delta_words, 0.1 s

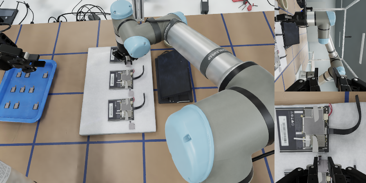R -78 725 493, -2 100 0, 100 2 -1, 24. L -354 479 339, 100 0 -8, 0 -100 -1, 34. Camera 778, -4 91 42, 100 5 0

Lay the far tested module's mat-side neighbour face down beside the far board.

R right 5 up 3 near 1 ccw 1 tipright 1 close 24 L right 0 open 1
